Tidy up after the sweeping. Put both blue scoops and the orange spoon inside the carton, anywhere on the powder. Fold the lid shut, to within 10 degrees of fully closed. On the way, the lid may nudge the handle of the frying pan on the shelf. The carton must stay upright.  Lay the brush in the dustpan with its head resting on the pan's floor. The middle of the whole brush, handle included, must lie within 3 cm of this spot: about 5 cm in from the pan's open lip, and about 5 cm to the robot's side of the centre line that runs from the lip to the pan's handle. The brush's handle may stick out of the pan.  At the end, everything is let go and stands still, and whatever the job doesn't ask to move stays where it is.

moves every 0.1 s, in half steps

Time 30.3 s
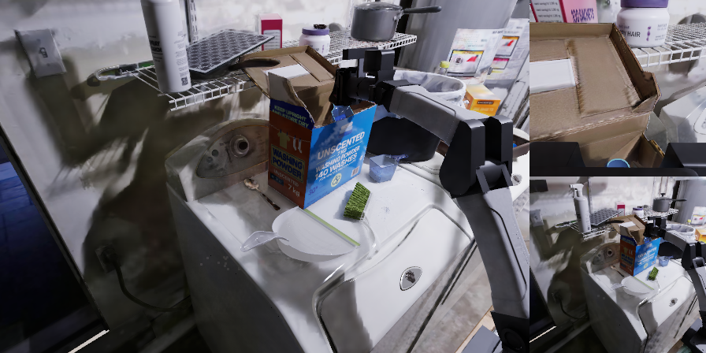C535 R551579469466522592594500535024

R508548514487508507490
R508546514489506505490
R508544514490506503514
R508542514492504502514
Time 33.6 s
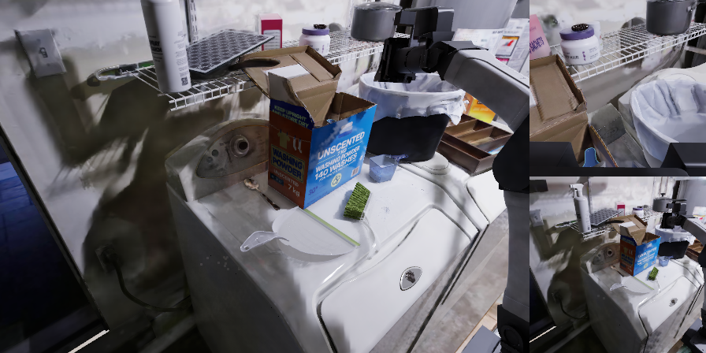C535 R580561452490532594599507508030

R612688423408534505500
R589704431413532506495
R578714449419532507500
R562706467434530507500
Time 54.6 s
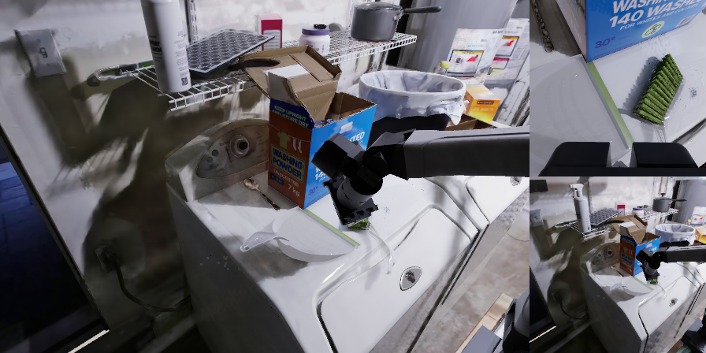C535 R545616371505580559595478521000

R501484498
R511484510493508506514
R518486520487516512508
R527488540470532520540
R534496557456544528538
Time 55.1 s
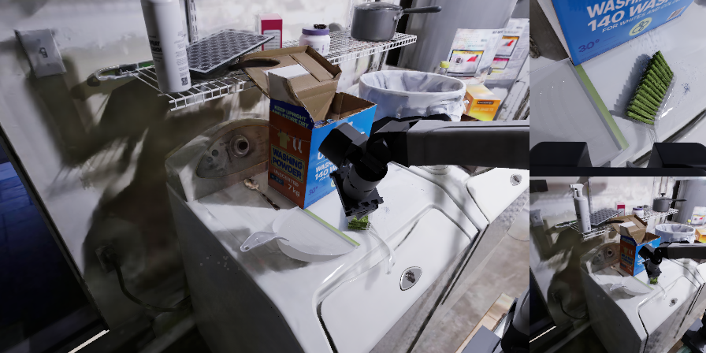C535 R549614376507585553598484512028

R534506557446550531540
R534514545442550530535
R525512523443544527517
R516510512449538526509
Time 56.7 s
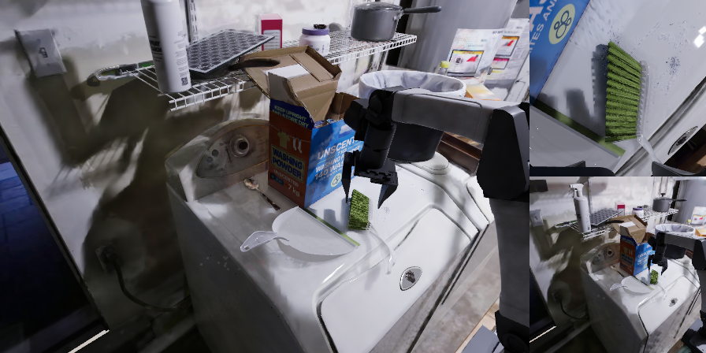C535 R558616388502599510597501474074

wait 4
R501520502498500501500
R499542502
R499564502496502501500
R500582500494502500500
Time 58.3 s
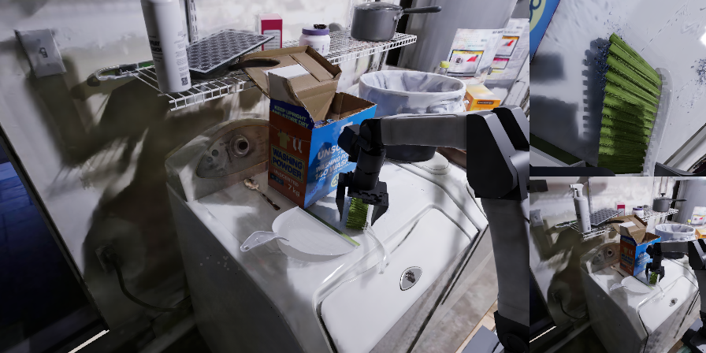C535 R558633389502600508596501473074

R503510497498500501460
R502504499498500501460
R502502499498500501460
R504502499500500500460
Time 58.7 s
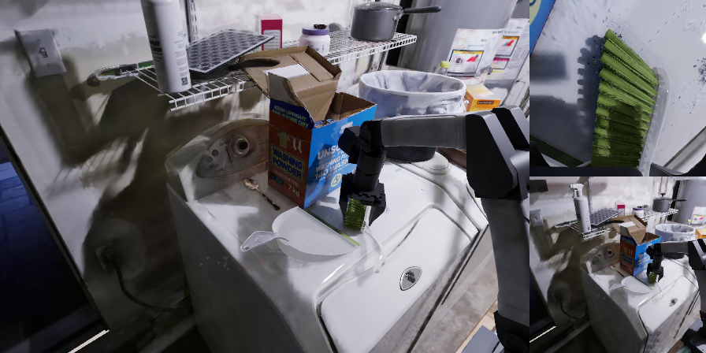C535 R558634389501600508596501473057

R504502499500500500460
R504502499500500500460
hold
hold
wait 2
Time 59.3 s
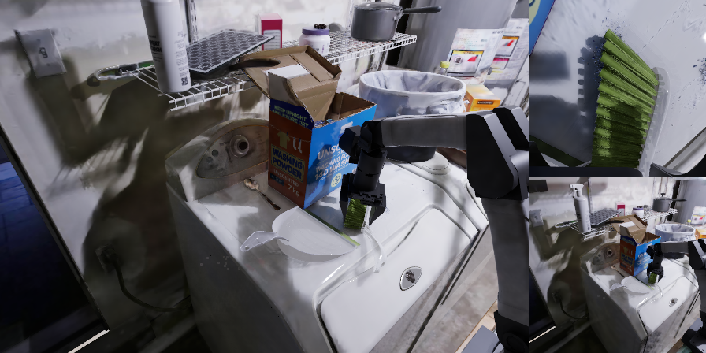C535 R558634389500600507596502473057

hold
hold
hold
R501502498499498498517
R501502498499498498517
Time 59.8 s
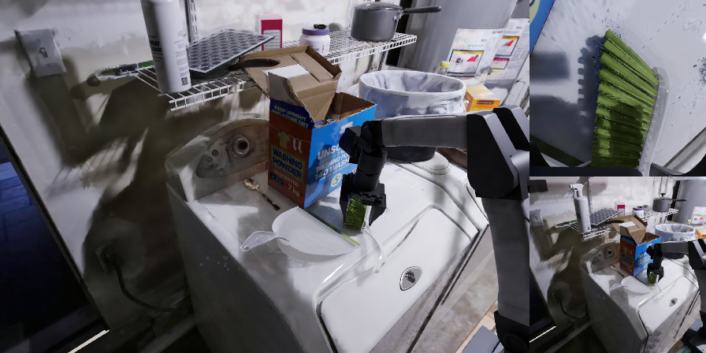C535 R558634389500600507596502473065

R501502498499498498517
hold
R497494505
R497494505
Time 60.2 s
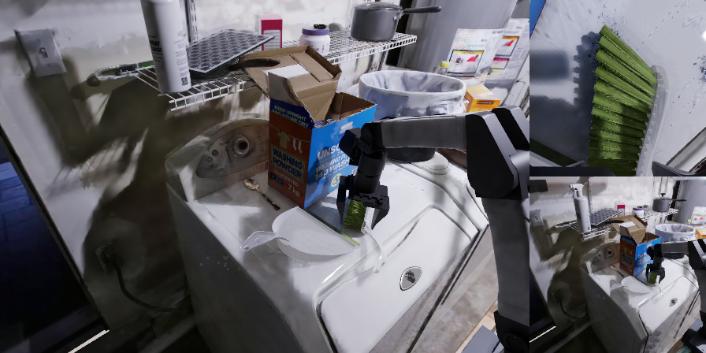C535 R558635388501600506596501472074

R497494505
R497494505
R499492504
R499494502
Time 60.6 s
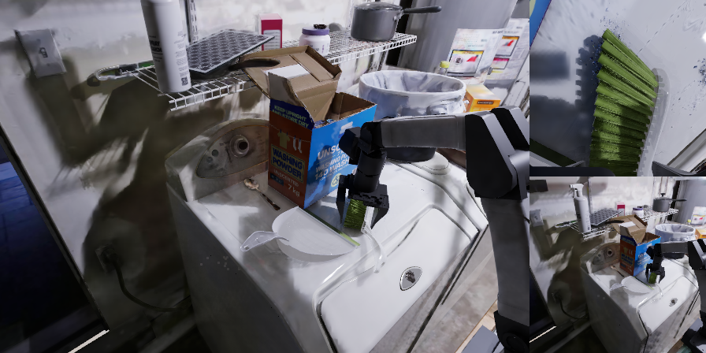C535 R558634389501600507596501473074

hold
hold
hold
hold
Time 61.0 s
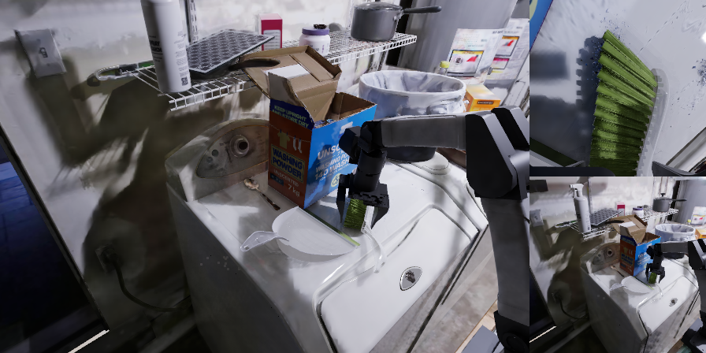C535 R558634389501600507596501473074

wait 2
R503500505500508500500
R510498516498520499500
R514498521498526499500
R511500518498524499500
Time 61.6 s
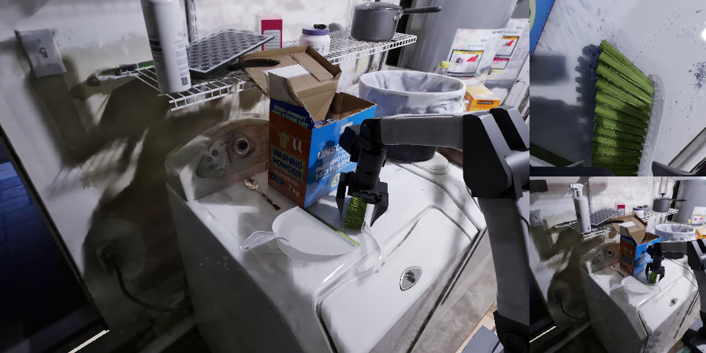C535 R559634391502600507595501468074

R510502506498518499500
R506502498498512499500
R501502498498508501500
R499502498498506501500
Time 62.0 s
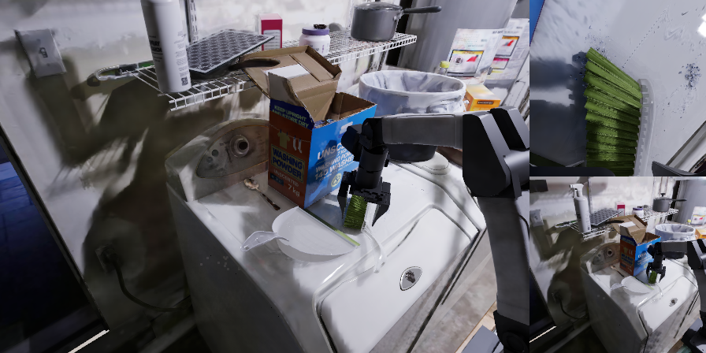C535 R560634392502600506593500464074

R500512500
R500522500
R500520500
R500518500
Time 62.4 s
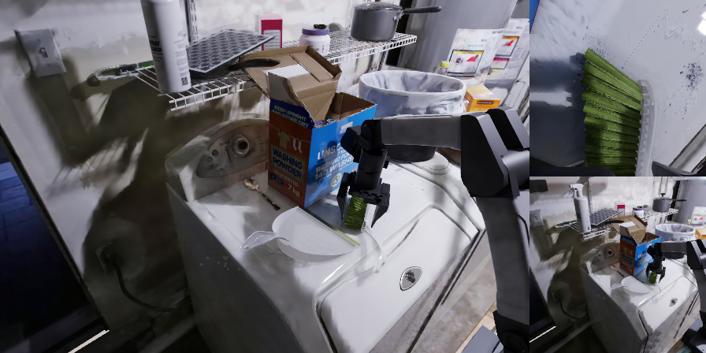C535 R559635392503600506593500463074

R501514498
R501512498
R501512496500502500460
R501512496500502500460
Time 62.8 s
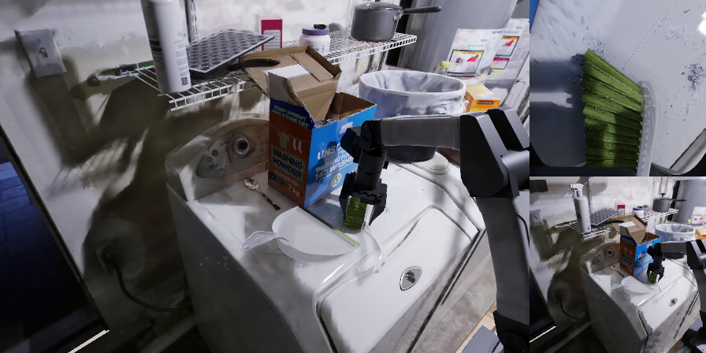C535 R559635392502600506593500463058

R501510498500502500460
R503508495500500500460
R503508495500500500460
R503508497498500501460
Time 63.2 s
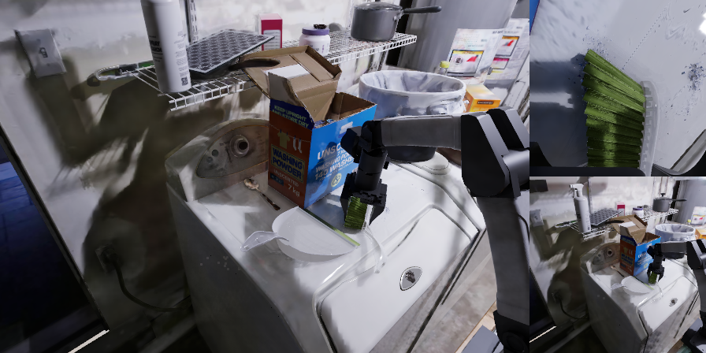C535 R559635392502600506593500462055

R503508497
R503508495
R503508495
R503508497
R503508495
R503508495
R503508495
R503508495
R503508495
R503508495
R503508495
R503508497
R503508495
R503484495502500499490
R503460495504500501490
R503422489514498498490
R503386481521494494490
R493362467538480488490
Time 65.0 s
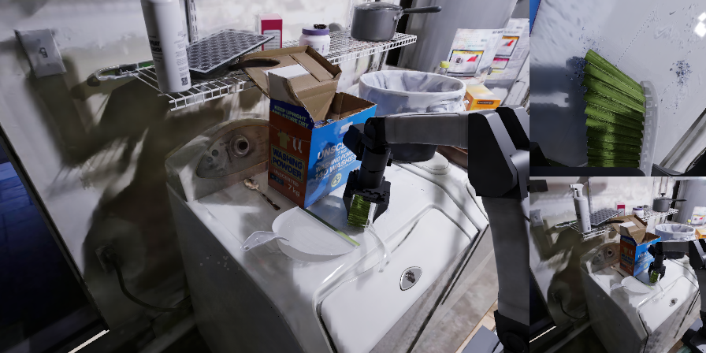C535 R561630391504599510593500463055

R478354456553468482490
R458378443566448475490
R446404444572436467490
R441430457575430464490
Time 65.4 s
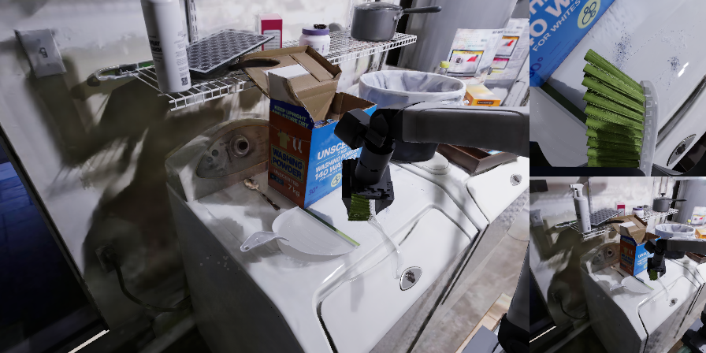C535 R554616378509592538599495489055

R438440475577430461490
R429442490577432463490
R419438498575432464490
R396422506574430466490
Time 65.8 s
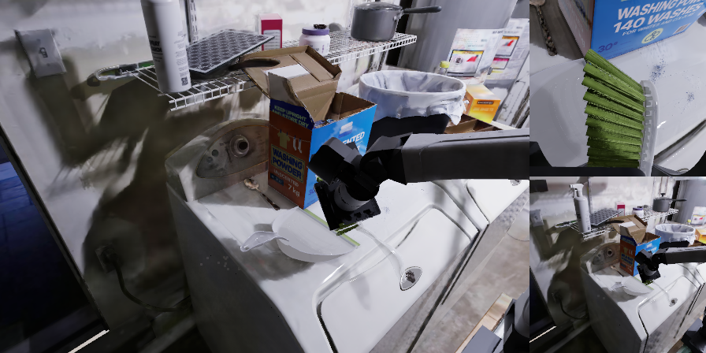C535 R542616370505575566593472524055

R380406509570428467490
R360392518567426470490
R351394523561426465490
R349400531555430465490
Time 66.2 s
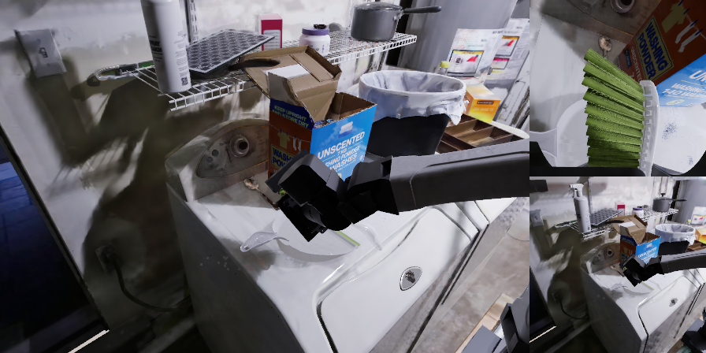C535 R522608369485555582571448548055

R348396536554432469490
R362396534552438478490
R374400531551442482490
R383410527548444485490
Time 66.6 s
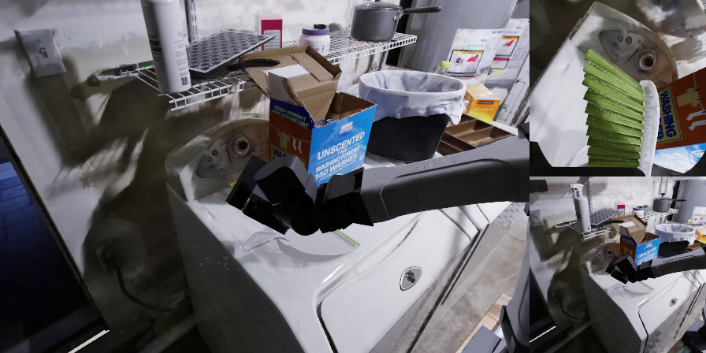C535 R505602374468541585547429552055

R386418524547446490490
R390420523546448494490
R394420522547450498490
R401422526548450500490
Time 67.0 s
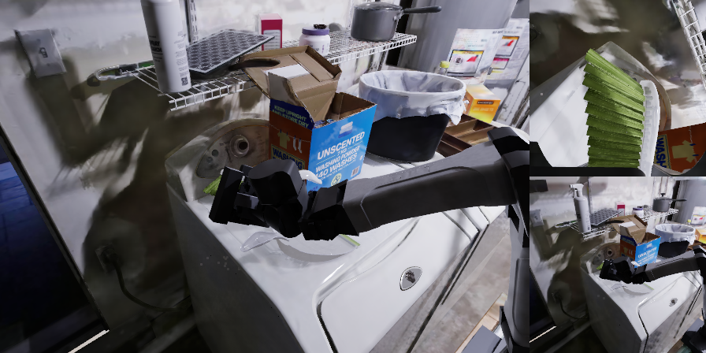C535 R491599378451530582529417548055

R407426531550452501490
R414428541552450503490
R420430550554450502490
R423432561557448504490
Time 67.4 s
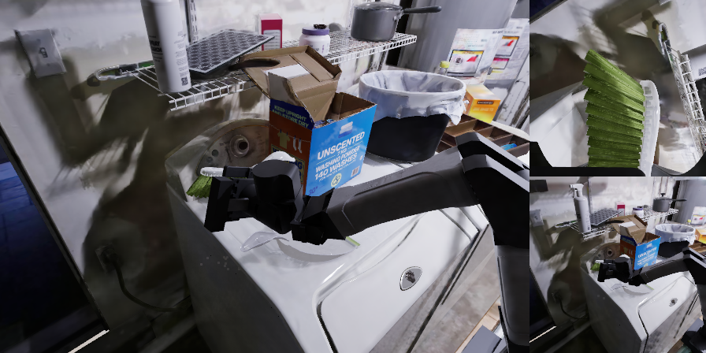C535 R481597385434516574518408536055

R422428564560446507490
R418420567561442513490
R416406567565442518490
R423394560562444523490
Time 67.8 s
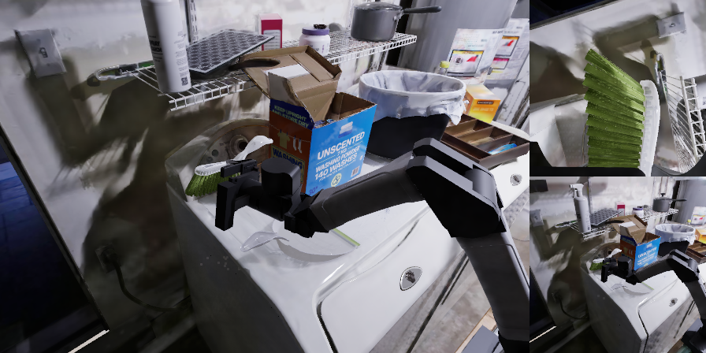C535 R473599400420503559511403520055

R430392549560448524490
R441398528553454521490
R450408513547460521490
R462422496535470516490
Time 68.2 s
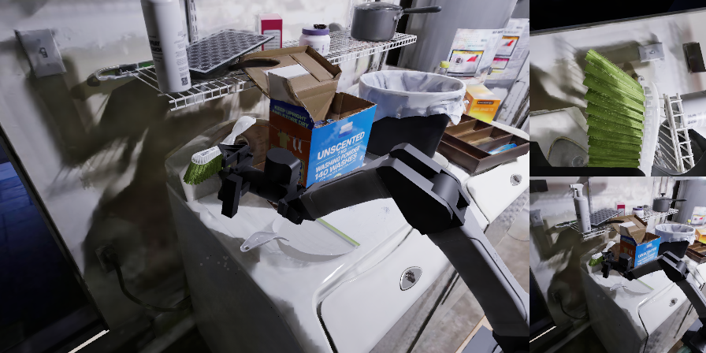C535 R467594410411488544516402506055

R473430484526480512490
R480436480519486509490
R485436483517490510490
R488438487517492510490
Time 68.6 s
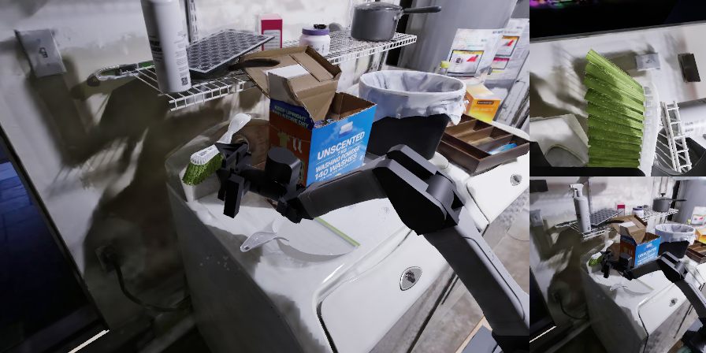C535 R466593409409485538517402503055

R489440488517494510490
R491446490515496509490
R494464493510498506490
R497484495
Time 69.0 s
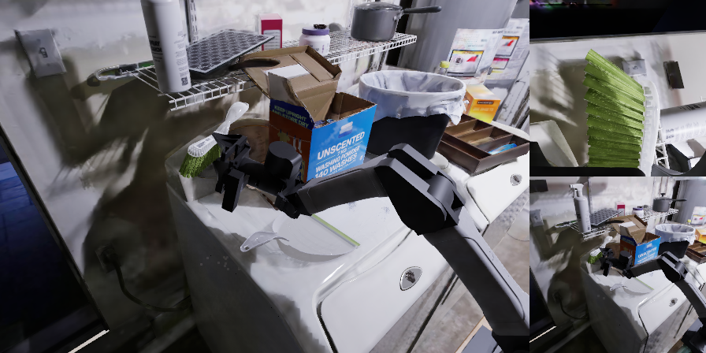C535 R465586408409479535521402497055

R497498497
R497500497
R497500497
hold
hold
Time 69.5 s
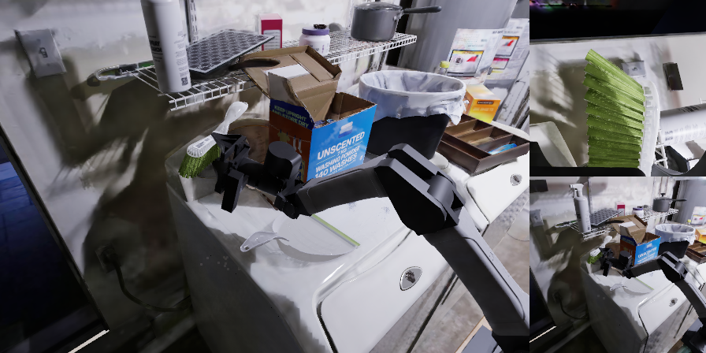C535 R464586408409479535521402496055

hold
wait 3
R511500520498502501490
R520500536498504501490
R531498554500508500490
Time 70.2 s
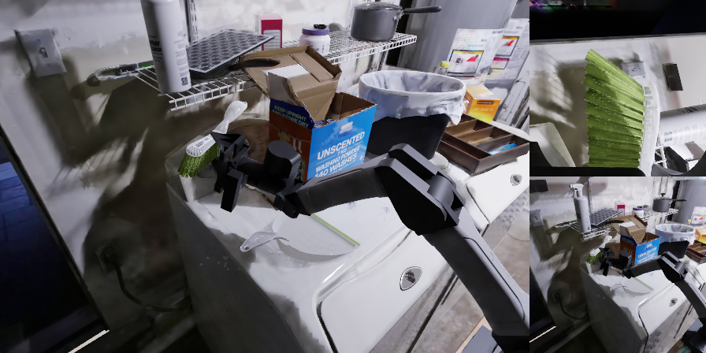C535 R464585408409478535522402496055

R537502569500508500490
R544510580499510498490
R542518582498510499490
R534524576499510496490
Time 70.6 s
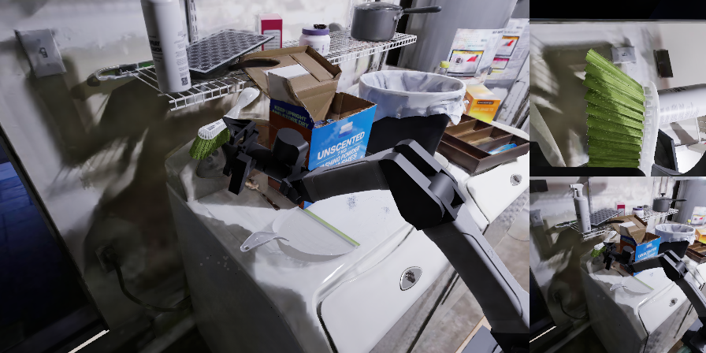C535 R471580419412474539524403492055

R526524568499508496490
R519510557503506497490
R518494553510508499490
R517470543517510502490
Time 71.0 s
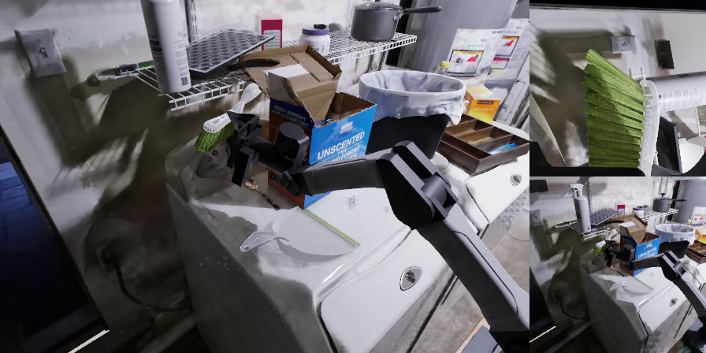C535 R472580427413474541524403490055

R519450532524512506490
R523444519529512509490
R527440507535514514490
R533446500537516515490
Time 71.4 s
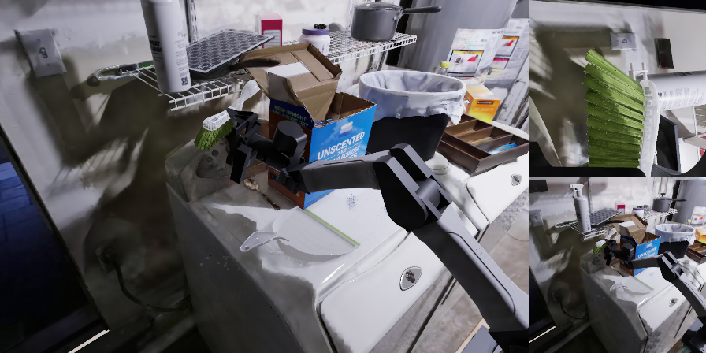C535 R472579429413473542523404486055

R536448495540516518490
R537450492539516521490
R539454490537516521490
R537456492532516519490
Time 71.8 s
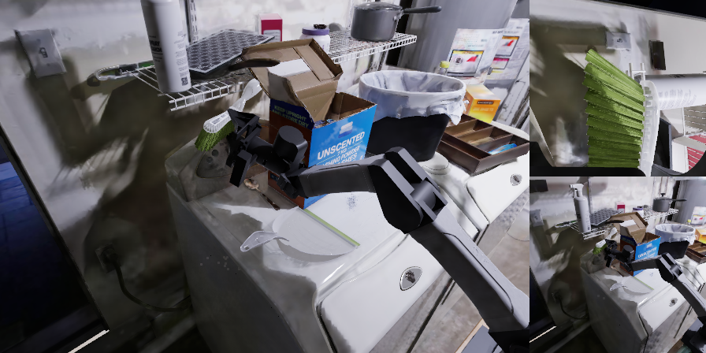C535 R473579428415467541525406478055

R538456494527514518490
R539456498525514516490
R539454498522514515490
R536454497522514515490
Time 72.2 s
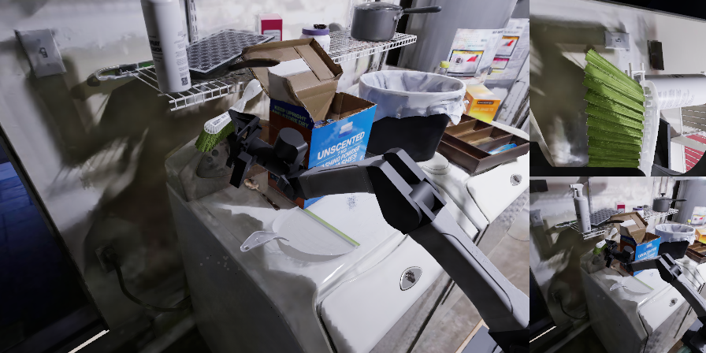C535 R473579428415467541526406477055

R536454497522514515490
R532452496522512515490
R527448493521510515490
R525446491521508515490
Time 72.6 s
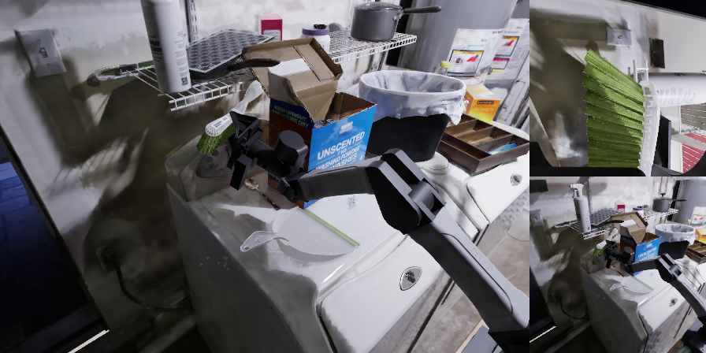C535 R474580429416466543525407474055

R522446490519506516490
R522448490519504516490
R518450489516502514490
R516456492514502513490
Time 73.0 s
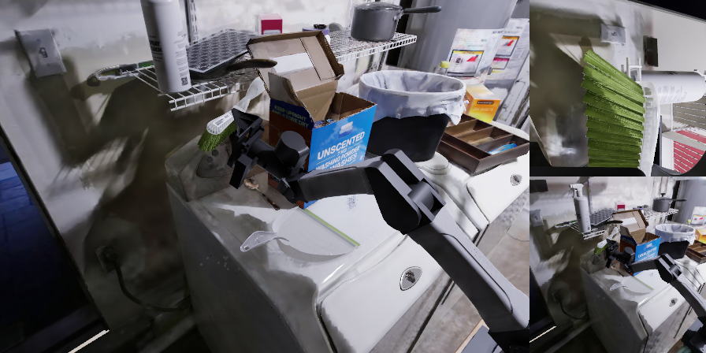C535 R475577428418461543527409469055

R513464493511500510490
R507478496505498505490
R498494501
R493508504493496496490
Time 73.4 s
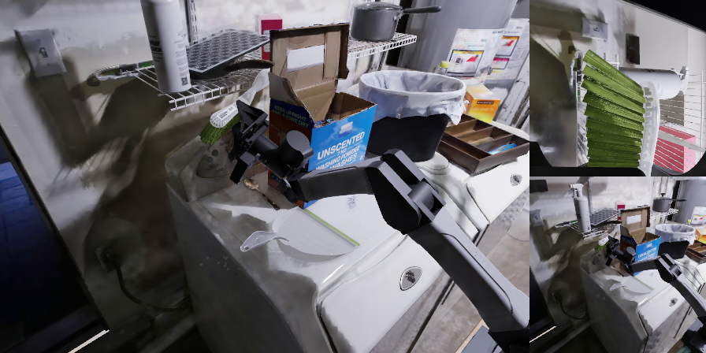C535 R478571427422452541532414461055

R487516507490494492490
R486520508488494493490
R486520508488494493490
R486520508488494493490
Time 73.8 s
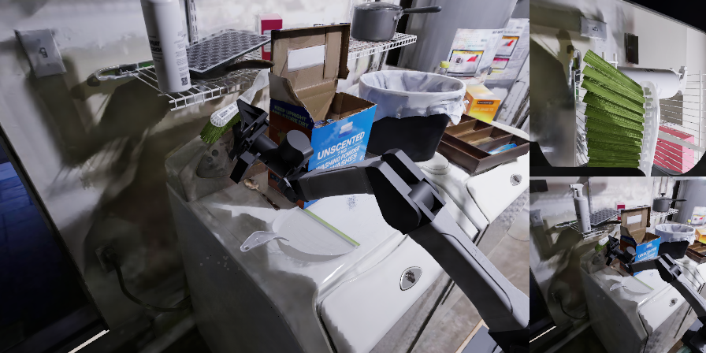C535 R478570427422452541533414461055

R485522506488494493490
R485524506488496493490
R485526504489496490490
R486524502490496492490
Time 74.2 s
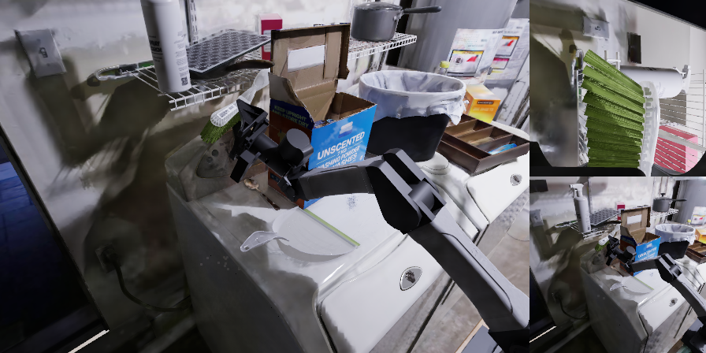C535 R478571428422454542531413463055

R487518499492496494490
R493510498495496497490
R495506495
R497504497
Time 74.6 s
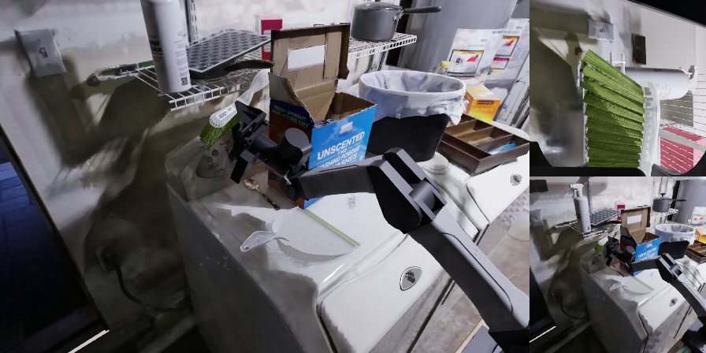C535 R477572428420456542530411465055

R497506497
R499506498
R500506500
R501506502
R500506500
R500506500
R500506500
hold
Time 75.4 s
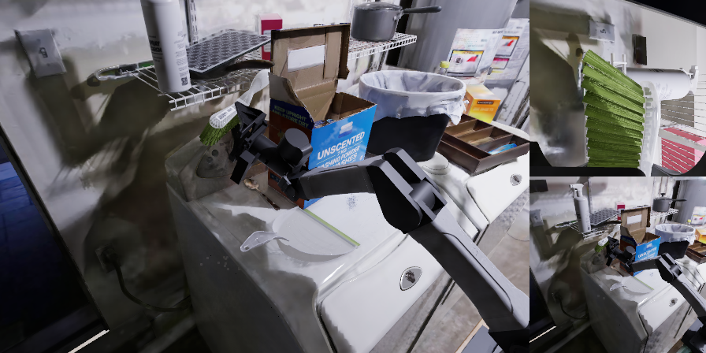C535 R477573428420457542530411466055

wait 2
R484500486498500501490
R467500469496498499490
R446500450492496500490
R426496430489494499490
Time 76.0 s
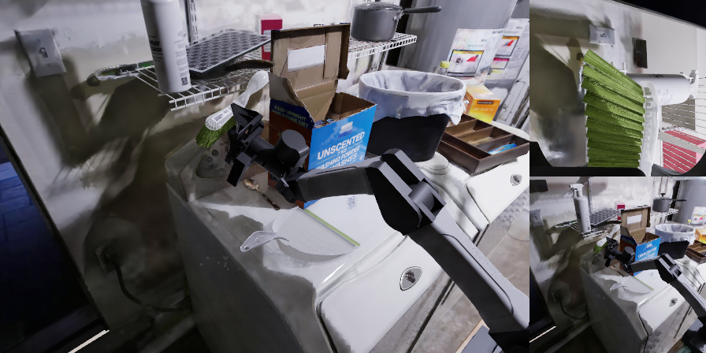C535 R473573424419458541531410468055

R419484420485492500490
R421470419485492500490
R439448431484492502490
R452432442483494505490
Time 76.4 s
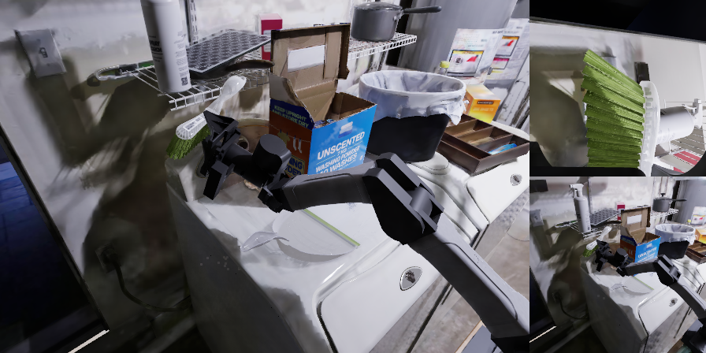C535 R459572409415462536531408476055

R469408461483494506490
R480390472484496508490
R495378487486494508490
R506378498486494508490
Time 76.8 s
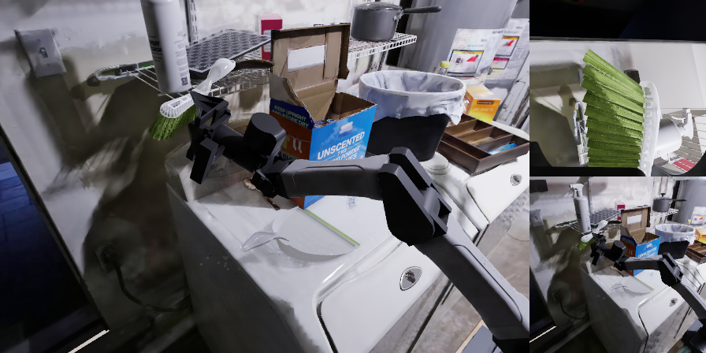C535 R456556404415461535536408484055

R521392517485494506490
R531410531482492503490
R544440549484490500490
R556462564483492498490
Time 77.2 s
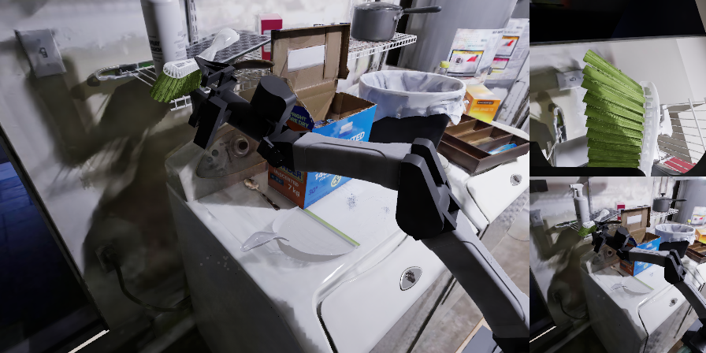C535 R460541407415459534540409490055

R563496576485494498490
R566516578486492495490
R575524559489490497490
R587526541491488496490
